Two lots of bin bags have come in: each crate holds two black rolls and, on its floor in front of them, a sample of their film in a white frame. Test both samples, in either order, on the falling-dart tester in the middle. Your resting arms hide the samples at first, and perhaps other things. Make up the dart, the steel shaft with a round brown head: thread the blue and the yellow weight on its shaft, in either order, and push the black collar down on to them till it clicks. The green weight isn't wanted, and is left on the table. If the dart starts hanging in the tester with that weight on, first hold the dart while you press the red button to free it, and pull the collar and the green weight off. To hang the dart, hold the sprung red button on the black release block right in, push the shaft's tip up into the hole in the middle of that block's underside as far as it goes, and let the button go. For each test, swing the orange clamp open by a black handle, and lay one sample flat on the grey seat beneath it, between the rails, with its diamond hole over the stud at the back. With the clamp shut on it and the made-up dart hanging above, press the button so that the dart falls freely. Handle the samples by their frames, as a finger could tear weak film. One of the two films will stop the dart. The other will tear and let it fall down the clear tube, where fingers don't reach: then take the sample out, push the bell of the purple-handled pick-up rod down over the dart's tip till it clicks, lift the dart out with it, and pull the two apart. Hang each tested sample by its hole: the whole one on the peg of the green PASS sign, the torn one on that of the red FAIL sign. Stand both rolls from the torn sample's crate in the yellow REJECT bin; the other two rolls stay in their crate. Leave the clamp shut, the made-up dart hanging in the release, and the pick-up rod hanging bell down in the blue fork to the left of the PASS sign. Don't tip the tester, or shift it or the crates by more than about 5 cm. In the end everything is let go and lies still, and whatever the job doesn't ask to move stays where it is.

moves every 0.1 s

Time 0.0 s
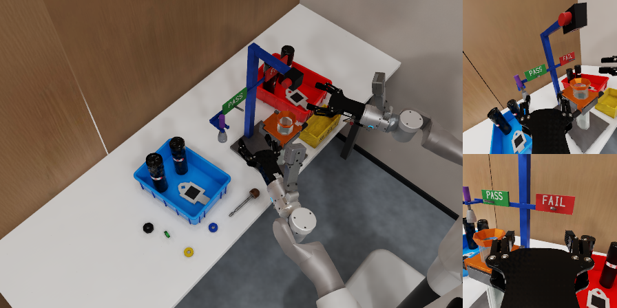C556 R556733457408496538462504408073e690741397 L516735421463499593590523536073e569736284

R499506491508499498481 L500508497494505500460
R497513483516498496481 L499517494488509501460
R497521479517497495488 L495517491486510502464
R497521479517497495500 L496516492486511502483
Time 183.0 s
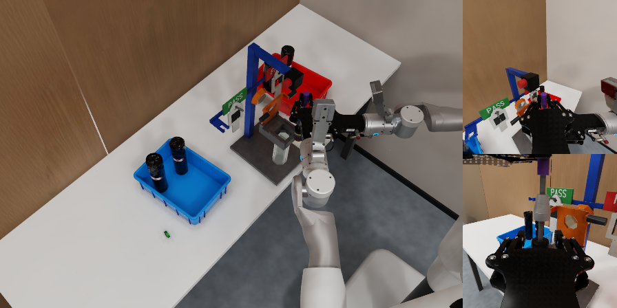C556 R551734432400500498502500400043e696717432 L548707435498500600600500502015e549724289

R485501500
R491501501
R493501501
R492501500
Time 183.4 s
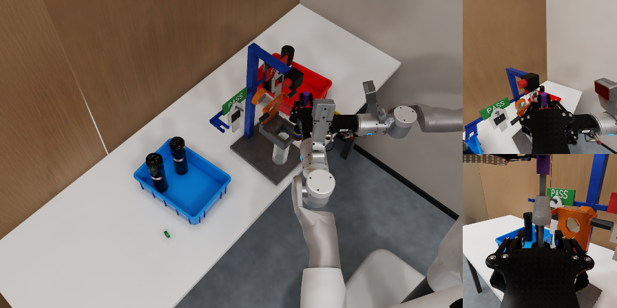C556 R547734432400500498502500400043e692719432 L548707435498500600600500502015e549724289

R491501500
R492501501
R493502501
R492501500
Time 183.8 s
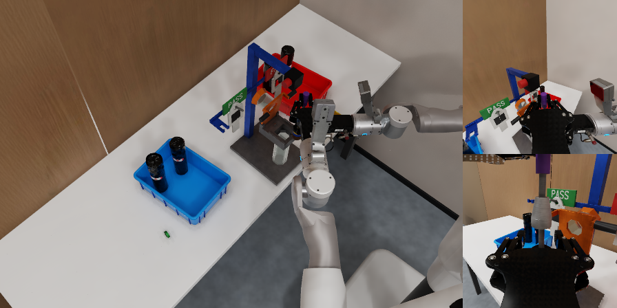C556 R544734432400500498502500400043e690720432 L548707435498500600600500502015e549724289

R494501500
R498501500
R500502500
hold
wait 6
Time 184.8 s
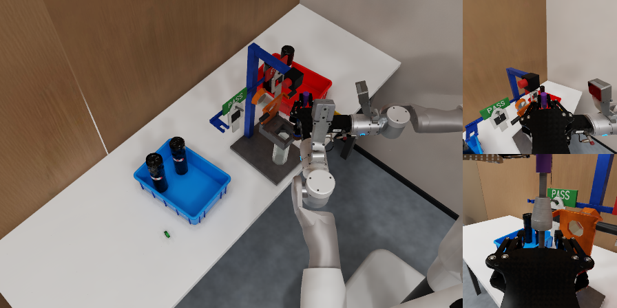C556 R543734432400500498502500400043e688720432 L548707435498500600600500502015e549724289

R500500500500500500460
R500500500500500500460
R500500500500500500471
R500500500500500500490
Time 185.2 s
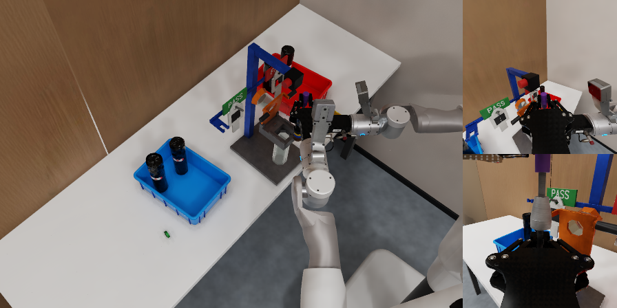C556 R543735432400500498502500400008e688720432 L548707435498500600600500502015e549724289

R500499499500500500492
R500499499500500500492
R500500499500500500492
hold
L500493500
L500485500
L500478500
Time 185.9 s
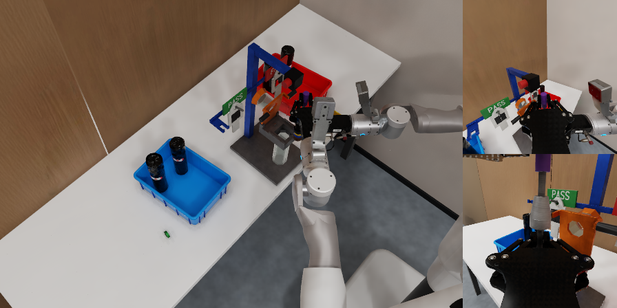C556 R543734432400500498502500400008e688720432 L548705434498501600600499502015e549724289

L500473500
L494481495
R500498502 L488488490
R500498502 L479497484
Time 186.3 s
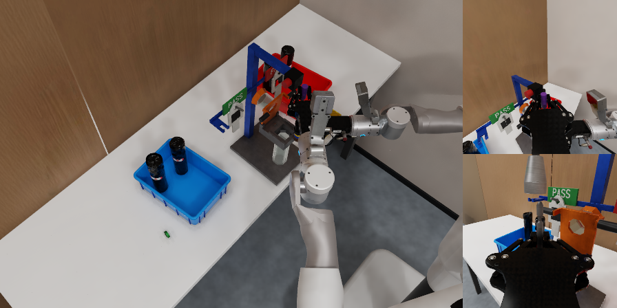C556 R543735431400500498502500400008e688720432 L544697431498499600600500502015e547721288

R500498501 L473504480
L471510479
L469516485
L468520491
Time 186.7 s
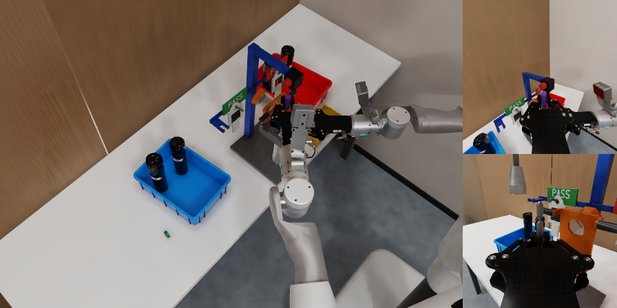C556 R543735431400500498502500400008e688720432 L535699425499499600600500501015e545719281

L467522494
R497494503 L467522496
R495489505 L467523497
R494485506 L467522498
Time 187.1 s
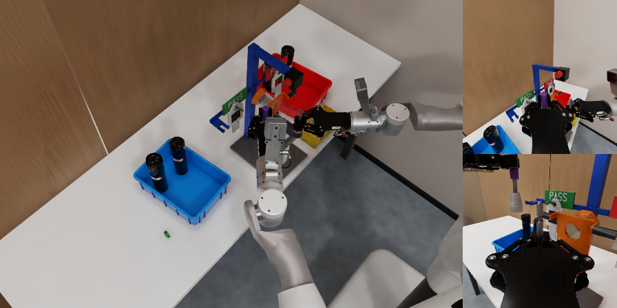C556 R542732433400501499501500400008e688720432 L521708423498499600600500502015e545718280

R496490502 L480513499
R495490502 L480513499
R494489503 L476517499
R494487504 L471521499
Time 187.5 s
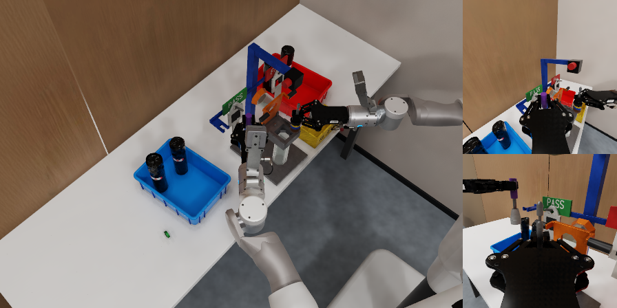C556 R540728435400500499501500400008e686719433 L511714422498499600600500502015e544717281

R496491503 L481514500
R495489503 L485511500
R493487504 L487510500
R493486504 L487510500
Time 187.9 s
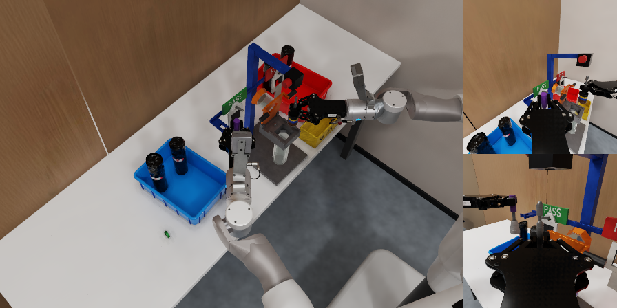C556 R538724437400500499501500400008e685718434 L505717421498499600600500502015e544717284

R496492502 L492507501
R497494503 L497504501
R497494503 L500502501
R496493503 L501501501
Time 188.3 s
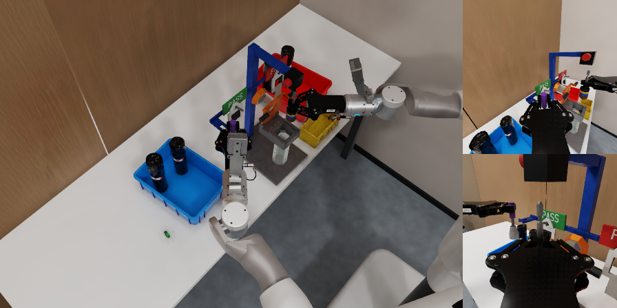C556 R537721438400500498502500400008e683717435 L503719421498499600600500502015e543717285

R496494502 L501502501
R496494502 L501502501
R497493502 L501502501
R498496501
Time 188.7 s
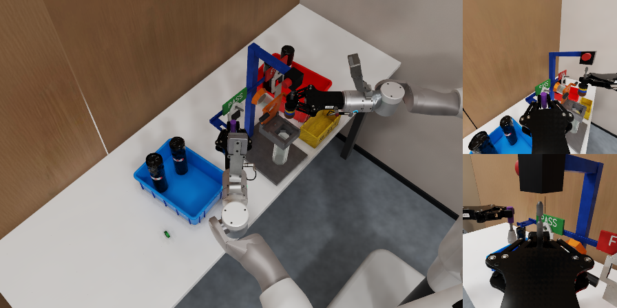C556 R535719439400500499501500400008e682717436 L503719422498500600600500502015e543717285

R499498500
hold
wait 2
L495501505501500500490
L491502510502500500490
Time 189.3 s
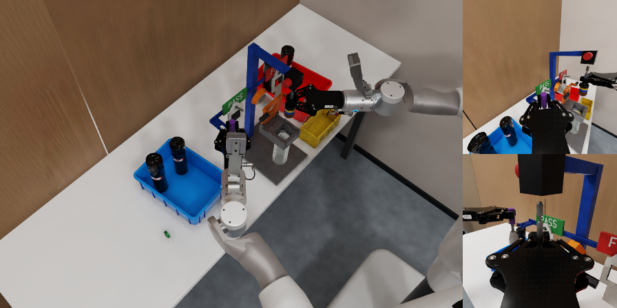C556 R535718439400500498502500400008e682717436 L502720423498499600600500502015e543717287

L488501512
L489500511
L492499507
L494499506
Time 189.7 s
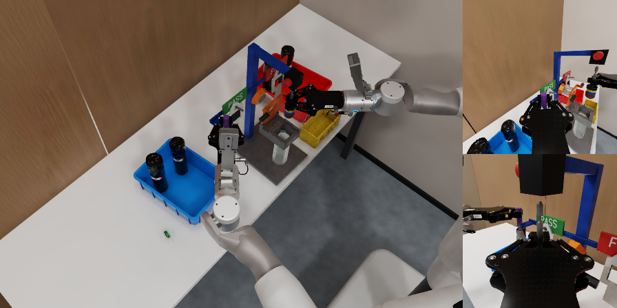C556 R535718439400500498502500400008e682717436 L498720426498498600600499502015e542717292

L494500506
L494500506
L496500504
L498503502
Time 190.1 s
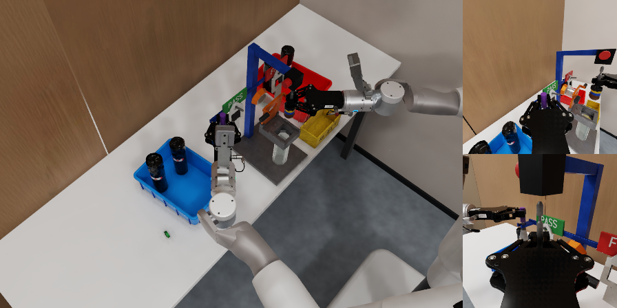C556 R535718439400500498502500400008e682717436 L496720428498498600600500502015e542717295

L499506501
L500507500
L500504500
L500502500
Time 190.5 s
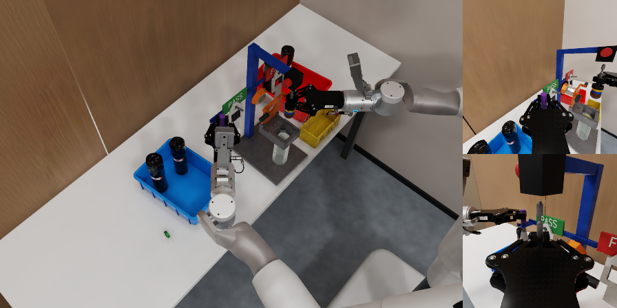C556 R535718439400500498502500400008e682717436 L496722429498498600600500502015e542717296

hold
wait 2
L500501499500500500534
L500501499500500500534
L500501500500500500528
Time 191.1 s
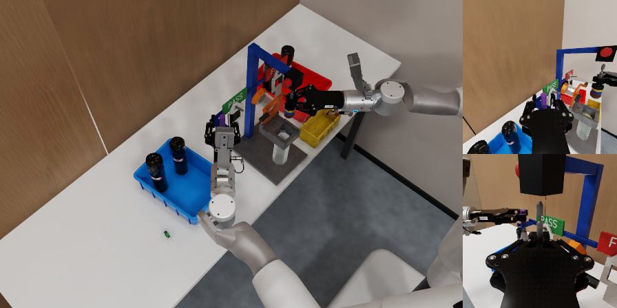C556 R535718439400500498502500400008e682717436 L496722429498498600600500502043e542717296

L500501500500500500509
hold
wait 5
L500501490
L500501480
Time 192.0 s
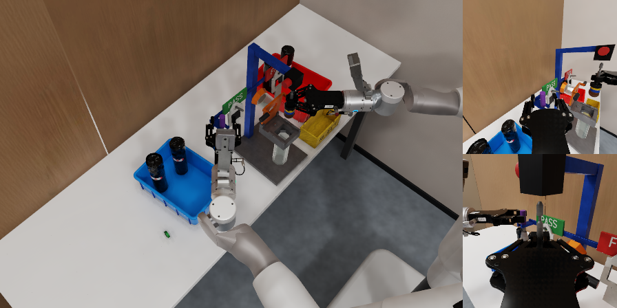C556 R535718439400500498502500400008e682717436 L496723426498498600600500502048e543717294

L512501477500501500500
L525502480
L521503488
L523503494499502500500
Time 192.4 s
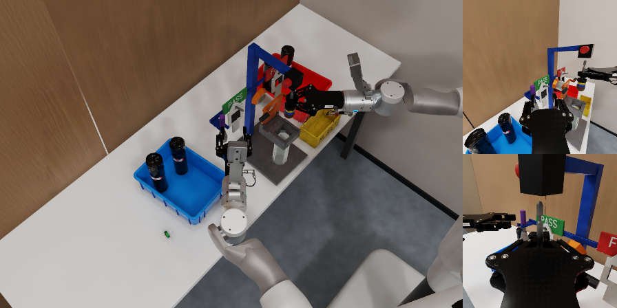C556 R535718439400500498502500400008e682717436 L504724420500498600600500500048e545718284

L529501498499503500500
L534503499499503500500
L533505499499503500500
L530504499
